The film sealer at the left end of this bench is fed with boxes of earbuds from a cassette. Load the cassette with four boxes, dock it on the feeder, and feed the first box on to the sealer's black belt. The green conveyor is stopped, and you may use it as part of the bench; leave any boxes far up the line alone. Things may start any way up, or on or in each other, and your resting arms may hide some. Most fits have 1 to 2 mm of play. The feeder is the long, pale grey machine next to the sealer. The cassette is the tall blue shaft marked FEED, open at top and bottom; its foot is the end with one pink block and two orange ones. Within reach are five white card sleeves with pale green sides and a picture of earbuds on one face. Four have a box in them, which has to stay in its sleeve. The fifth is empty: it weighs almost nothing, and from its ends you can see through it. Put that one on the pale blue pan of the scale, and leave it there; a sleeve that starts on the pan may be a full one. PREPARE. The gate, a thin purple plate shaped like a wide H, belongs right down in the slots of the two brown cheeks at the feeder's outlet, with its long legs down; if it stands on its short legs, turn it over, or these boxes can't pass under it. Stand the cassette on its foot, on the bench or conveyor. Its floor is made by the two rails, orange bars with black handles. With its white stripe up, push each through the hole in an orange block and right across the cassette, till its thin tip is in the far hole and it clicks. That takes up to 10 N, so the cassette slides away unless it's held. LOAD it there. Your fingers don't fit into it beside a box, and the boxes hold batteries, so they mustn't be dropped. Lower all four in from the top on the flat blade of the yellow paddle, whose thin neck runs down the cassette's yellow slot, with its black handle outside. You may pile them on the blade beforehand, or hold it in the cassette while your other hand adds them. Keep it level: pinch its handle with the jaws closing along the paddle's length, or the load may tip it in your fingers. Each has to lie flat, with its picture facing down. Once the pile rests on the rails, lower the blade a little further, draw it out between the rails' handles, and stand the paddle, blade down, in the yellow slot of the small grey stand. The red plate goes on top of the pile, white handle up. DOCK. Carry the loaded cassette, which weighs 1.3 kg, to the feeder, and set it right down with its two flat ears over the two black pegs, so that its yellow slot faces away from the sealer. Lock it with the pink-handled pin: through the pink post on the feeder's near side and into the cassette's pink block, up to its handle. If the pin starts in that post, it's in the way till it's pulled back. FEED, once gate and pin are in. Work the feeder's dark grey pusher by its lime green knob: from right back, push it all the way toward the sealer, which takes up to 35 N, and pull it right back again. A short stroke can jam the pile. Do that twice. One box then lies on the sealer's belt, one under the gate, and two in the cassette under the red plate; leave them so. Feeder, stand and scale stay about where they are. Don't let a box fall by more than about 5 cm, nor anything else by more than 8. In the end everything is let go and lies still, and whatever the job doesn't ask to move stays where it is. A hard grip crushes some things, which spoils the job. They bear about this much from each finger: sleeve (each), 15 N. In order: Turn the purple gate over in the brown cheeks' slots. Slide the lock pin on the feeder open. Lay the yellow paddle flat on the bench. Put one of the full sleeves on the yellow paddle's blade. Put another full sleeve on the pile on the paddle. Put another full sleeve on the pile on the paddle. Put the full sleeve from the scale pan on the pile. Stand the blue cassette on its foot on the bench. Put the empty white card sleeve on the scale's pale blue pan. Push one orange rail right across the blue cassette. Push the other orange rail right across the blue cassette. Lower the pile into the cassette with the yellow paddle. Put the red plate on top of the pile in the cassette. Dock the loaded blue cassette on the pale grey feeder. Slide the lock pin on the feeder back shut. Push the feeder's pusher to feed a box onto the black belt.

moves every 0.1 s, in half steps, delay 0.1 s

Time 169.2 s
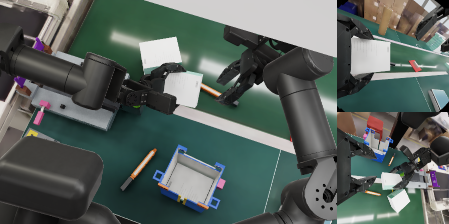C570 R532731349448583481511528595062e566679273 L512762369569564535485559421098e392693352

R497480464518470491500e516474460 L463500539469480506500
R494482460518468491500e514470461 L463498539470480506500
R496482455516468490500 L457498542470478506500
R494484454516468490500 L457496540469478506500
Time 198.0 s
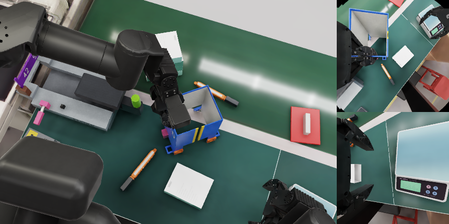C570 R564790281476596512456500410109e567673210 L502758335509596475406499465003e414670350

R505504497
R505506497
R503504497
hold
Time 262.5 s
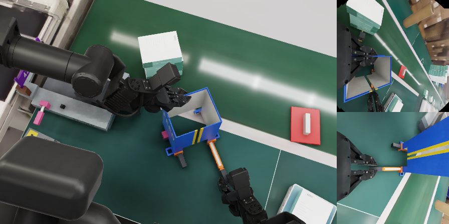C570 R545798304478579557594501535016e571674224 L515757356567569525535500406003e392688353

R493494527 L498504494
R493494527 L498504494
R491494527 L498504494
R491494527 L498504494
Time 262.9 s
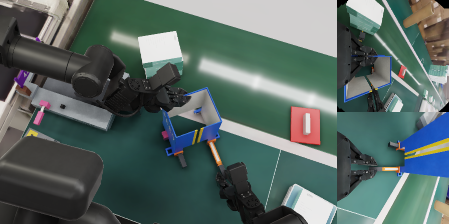C570 R543798308478579557594501535016e571676224 L515757356567569525535500406003e392688353

R491494527 L498504494
R493494527 L498504494
R492492525 L498504494
R492492525 L498504494
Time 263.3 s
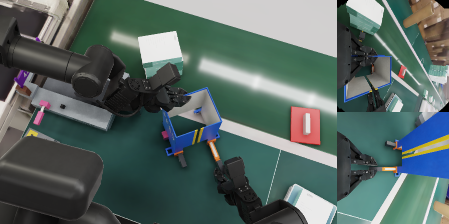C570 R542798311478579557594501535016e571679224 L515757356567569525535500406003e392688353

R491492527 L498504494
R491494529 L498504494
R491494527 L498504494
R493494527 L498504494
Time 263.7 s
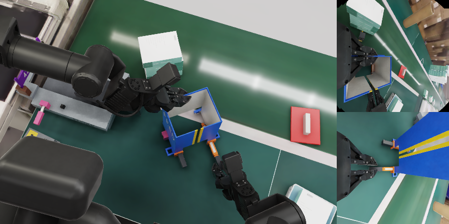C570 R540798315478579557594501535016e571682224 L515757356567569525535500406003e392688353

R493494527 L498504494
R493494527 L498504494
R492494525 L498504494
R492494525 L498504494
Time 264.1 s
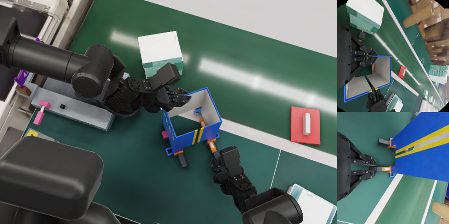C570 R539798319478579557593501535016e571685224 L515757356567569525535500406003e392688353

R492494525 L498504494
R492494525 L498504494
R492494525 L498504494
R494494518 L498504494
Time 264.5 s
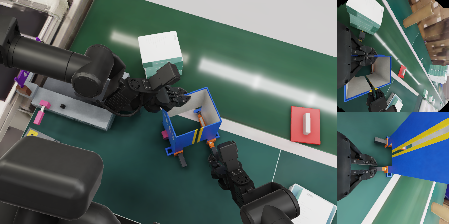C570 R538798322478579557594500535016e571688225 L515757356567569525535500406003e392688353

R496494518 L498504494
R495494520 L498504494
R495494520 L498504494
R494494518 L498504494
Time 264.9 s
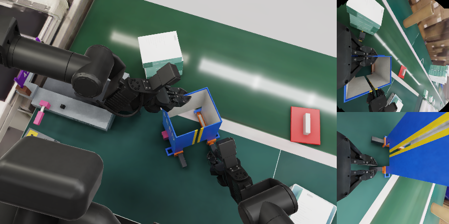C570 R537798325478579557594501535016e570691225 L515757356567569525535500406003e392688353

R492496517 L498504494
R493496514 L498504494
R496496509 L498504494
R496496507 L498504494
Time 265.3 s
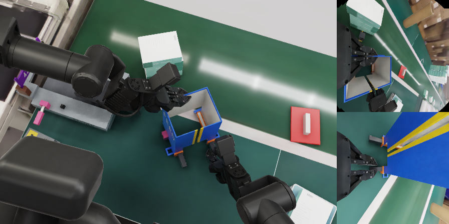C570 R536798326478579557594500535016e570693225 L515757356567569525535500406003e392688353

R500500500500500500490 L498504494
L498504494
L498504494
L498504494
Re491520484 L498504494
Re481540466 L498504494
Re472554458 L498504494
Re468556457 L498504492
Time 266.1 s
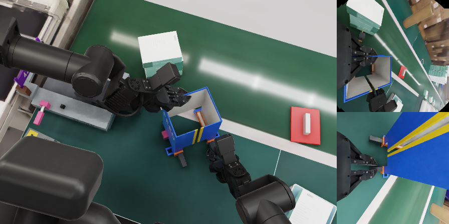C570 R536798326478579557593500536016e568698222 L515757356567569525535500406003e392688353

Re467554463 L498504492
L498504494
L498504494
L498504492
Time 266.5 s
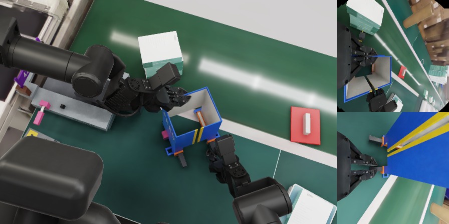C570 R536798326478579557594500535016e563706216 L515757356567569525535500406003e392688353

L498504492
L498504492
L498504494
L498504494
L498504492
R501498502500500500527 L499496498501502502527
R501496502500500500527 L502488501502500501527
R506474484500500500524 L494476500504500499522
R512450468502500499510 L485466500503500497508
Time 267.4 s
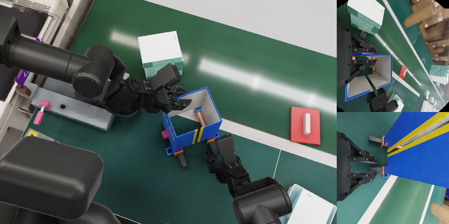C570 R536797326478579557594501535036e563704216 L514757355567570525535500406024e392688353

R517450464 L482468501
R515452471492490492500 L482470501
R517440485487484489500 L481470497
R520424507488482487500 L481468497
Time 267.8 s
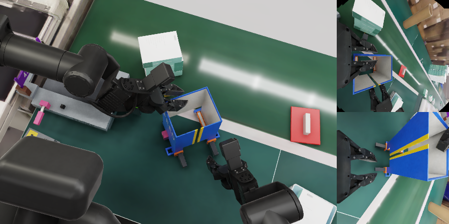C570 R539787320478581554592500539042e566693213 L511752354567570525535500406028e388686353

R519424516490482486500 L481468499
R516422523492480486500 L481468499
R515420525493480488500 L481468499
R514420529493480488500 L477468500
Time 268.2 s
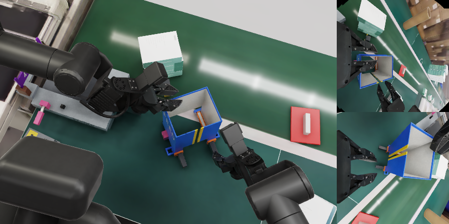C570 R541773321478588543586497551042e569686218 L507748352567570525535500406028e384684353

R511422534492478486500 L474468503
R511430532493480488500 L476472504
R505432536491480488500 L471474508504502499500
R502434539489478489500 L462478514
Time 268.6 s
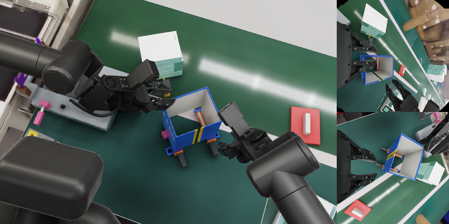C570 R542760326479592533577495564042e572675230 L501744352567570525535500406028e378681352

R503440541493480488500 L463478518504502499500
R499444544493480489500 L463478516
R491442546489476490500 L459478517501504498500
R495450543493480489500 L465480516
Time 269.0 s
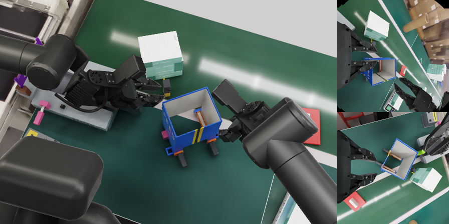C570 R541749333480596522566497575042e571661243 L494742353568569524533500405028e370680350

R490458546491478488500 L460480519
R482458550487472489500 L455478516504502499500
R487468543492480492500 L465480518
R485476543489482490500 L465480516504502499500
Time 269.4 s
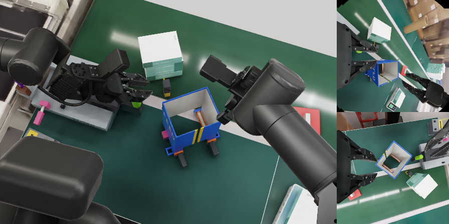C570 R538740342484598511552499585042e566649258 L486739356569569523532500405028e361678347

R477476552485474490500 L453478517
R482480542492480492500 L464480520
R482490540492482492500 L467480517504502499500
R470492549487476489500 L456478514
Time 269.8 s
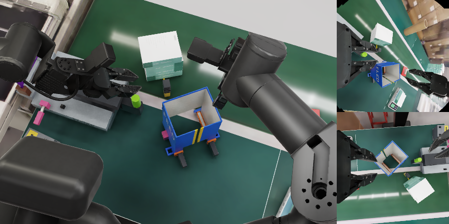C570 R534736349488599502541503591042e559643270 L479737358569569523531500405028e354677343

R473494540492482492500 L464482520
R471504539494482491500 L467480517504502499500
R465512547489474489500 L457480516
R467510538492478492500 L464480520
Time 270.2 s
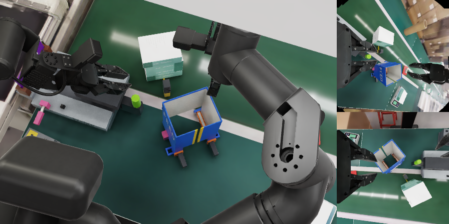C570 R529736358495600492525509596042e550642283 L471735360570569520528500404028e346676338

R468520535494482491500 L469482515504500499500
R463530539493480489500 L462482512503504497500
R454534537493478489500 L461482519
R459538532495482491500 L463482518
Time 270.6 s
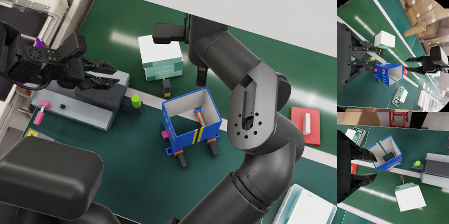C570 R521740365504599487511513599042e539644295 L463733362571568520526500404028e339675332

R456546530498482492500 L462482514
R451552527498480492500 L459480517504500499500
R455556524502482491500 L461480517
R456558522504484491500 L461482517502502499500
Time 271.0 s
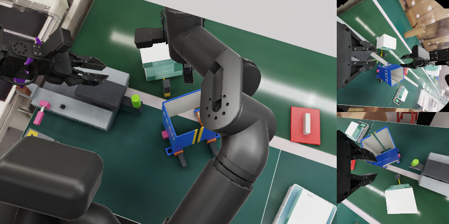C570 R513749371512598487499514599042e530650304 L456731364572567519526500403028e334675326

R457560518504484491500e475548530 L461482517
R459562515506486492500e482552526 L460482521
R453566509507488494500 L459480523504500501500
R458560507507490494500 L460482521
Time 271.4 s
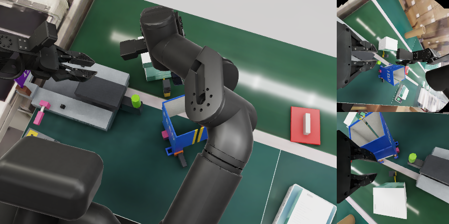C570 R506761375519598493490509599042e525658309 L449729365572567517524500403028e330676321

R472540503503492497500 L474486517
R480532503505494497500e502534506 L478490512
R483530507507496496500e503536505 L479492508502500499500
R474534495504496499500 L479492508
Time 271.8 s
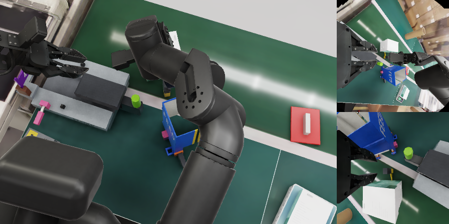C570 R501769377524597498485505599042e521663312 L444727367572567517523500403028e327676317

R482526501 L485494506
R484518502504498499500 L488494507502500499500
R490514503504498499500e508528500 L489492507
R490512503504498499500e512530499 L491492506
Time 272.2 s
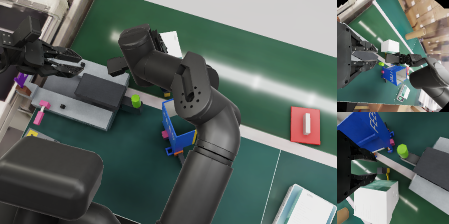C570 R498774376524597501483503599042e520667313 L441728367572567517523500403028e326676314

R487516497 L491492506
R487514499502498499500 L491492506502500499500
R490510503 L491492506
R492508502e508520498 L494492508
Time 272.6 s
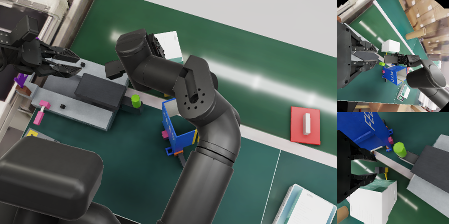C570 R496777377525597503482502598042e521672313 L439728367572567516522499403028e325677313

R499504502e512518497 L496492509
L498492507
L498492507
R501496502 L498492507
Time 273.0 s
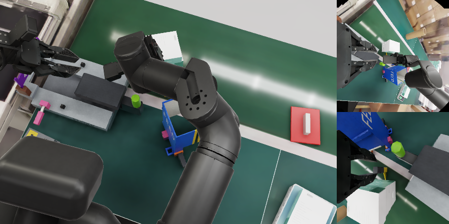C570 R495778377526597503481502598042e522674313 L439728367572567516523499403028e325677313

R501496502 L500492506
R501498502 L499494504
L499496504
hold
hold
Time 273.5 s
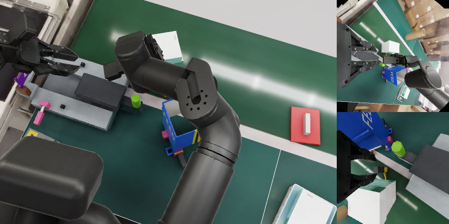C570 R496778377526597503481501598042e522675313 L439727368572567517523500403028e325677313

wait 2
R507518504504496501500
R513536511505494503500
R513550503
R513546501
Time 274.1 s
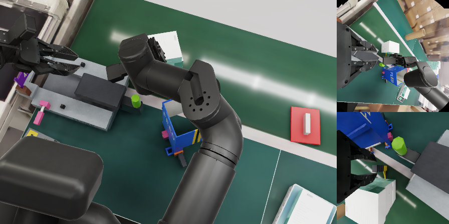C570 R497782379524597506479499598042e523677312 L439727368572567517523500403028e325676313

R506540498499498498500
R502524499e505532497
R501520498e509532494
R501522498
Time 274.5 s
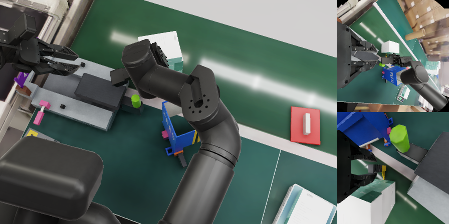C570 R498788379525596507478499597042e523682312 L439727368572567517523500403028e325676313

R501520498
R502516501
R500516500
R502516499e505524495
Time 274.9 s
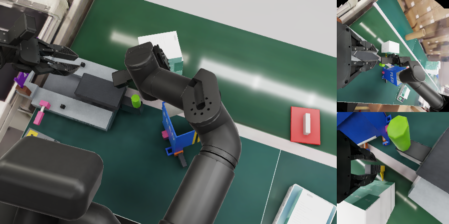C570 R499791379525597506479499598042e523686312 L439727368572567517523500403028e325676313

R502516499e505526495
R499514496
R498506499
hold
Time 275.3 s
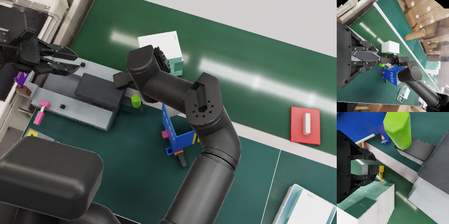C570 R500794379525597506478499598042e524689311 L439727368572567517523500403028e325676313

hold
hold
R498500501500500500460
R498500501500500500460
R498500501500500500468
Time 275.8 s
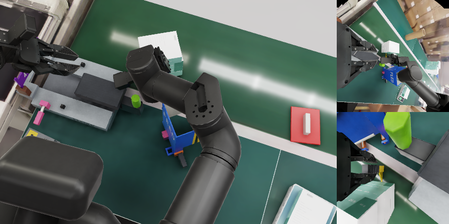C570 R500794379525597506478499598033e524689311 L439727368572567517523500403028e325676313

R498500501501500502472
R498500501501500502472
R498500501500500500472
hold
hold
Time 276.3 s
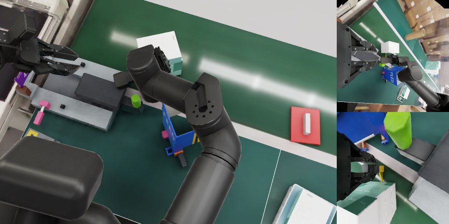C570 R500794379525597506479499598029e524689311 L439727368572567517523500403028e325676313

hold
hold
R501484502
R501470502
R503460505
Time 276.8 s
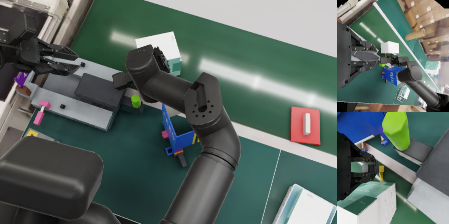C570 R499794378525597506478500598029e524689311 L439727368572567517523500403028e325676313

R510454514
R504434515
R500414516502500499490e516460498
R499402521e517454495
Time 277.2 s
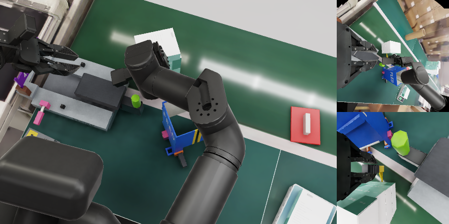C570 R499787377525597504478501598029e525685311 L439727368572567517523500403028e325676313

R501402520506498498490
R501402510
R501400504
R503402497503500497490
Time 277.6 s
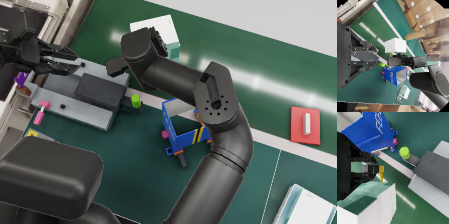C570 R498770378525597505476501597029e528676310 L439727368572567517523500403028e325676313

R506404492
R509408481
R514410474
R517416464
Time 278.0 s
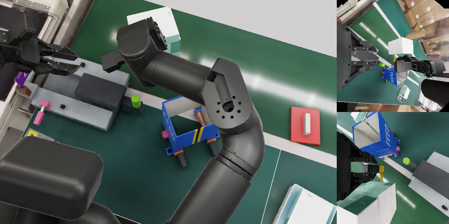C570 R498752373526596505476502597029e533664307 L439727368572567517523500403028e325676313

R520422457504500499490
R524436450
R526446450
R520462468502500499490
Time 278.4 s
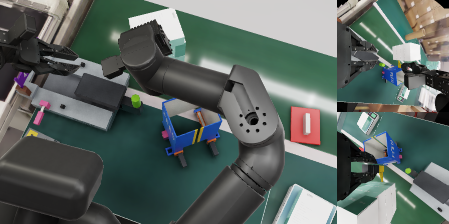C570 R502740363527596505475502597029e540656300 L439727368572567517523500403028e325676313

R520466466
R527464453
R523470463
R528474464
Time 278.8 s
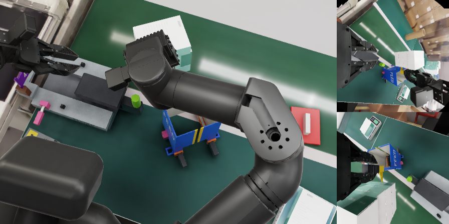C570 R506735353527596505474502597029e547652293 L439727368572567517523500403028e325676313

R532476450
R528478459500502500490e526474456
R529482461e525476454
R538482455504498499490
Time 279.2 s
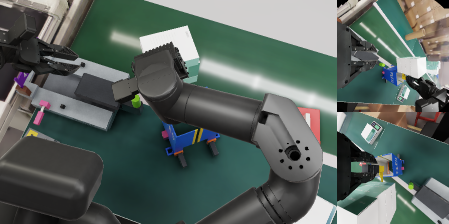C570 R510733345526596503475503597029e552650286 L439727368572567517523500403028e325676313

R531486461
R531488461
R537490453504498501490
R533492462
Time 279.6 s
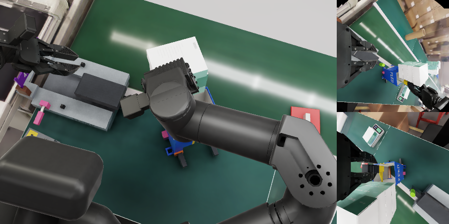C570 R516732334526596504473503596029e558649276 L439727368572567517523500403028e325676313

R530496465502498501490
R530500465
R531502461502498499490e521502440
R520498480e511494462
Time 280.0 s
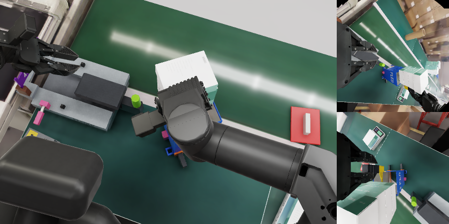C570 R521733325525597505470503595029e564651265 L439727368572567517523500403028e325676313

R515500488504498499490
R515504486504496501490
R514506484
R512502491504498499490
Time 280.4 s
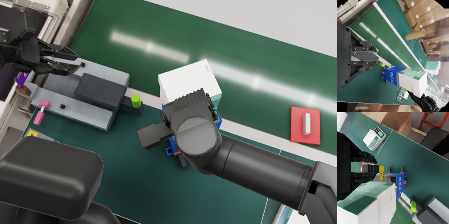C570 R524735321524597506468502595029e567651258 L439727368572567517523500403028e325676313

R511502493
R511502493504498499490
R511502493504498501490
R511500493
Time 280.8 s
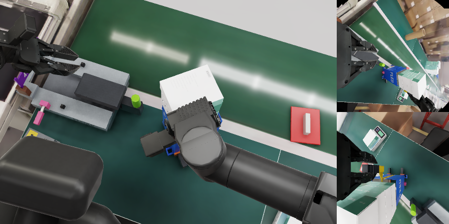C570 R525736319524597508466501594029e568653255 L439727368572567517523500403028e325676313

R509500495502498499490
R506496500
R505494503
R504494507
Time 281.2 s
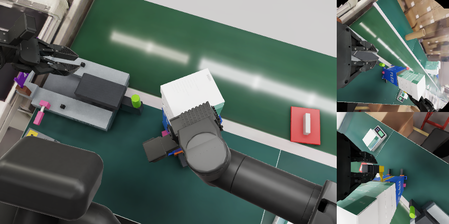C570 R526737317523597508464501593029e569655251 L439727368572567517523500403028e325676313

R504494507
R503494505
R503494505
R503496503
hold
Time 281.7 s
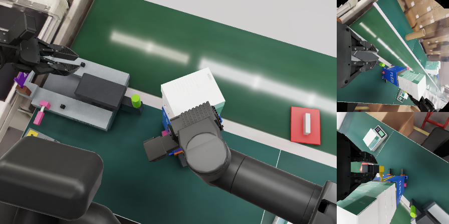C570 R526737317524597509464500593029e569655251 L439727368572567517523500403028e325676313

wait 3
R501506502500506500490
R499512502500510500490
R498514499498508501490
R497514497
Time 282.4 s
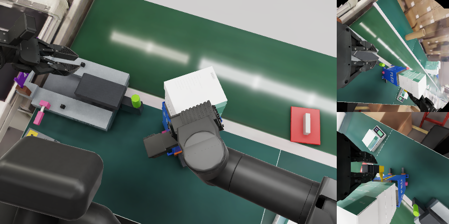C570 R527737318524597509469500595029e569655253 L439727368572567517523500403028e325676313

R497516497
R497516497
R499516496
R499518496
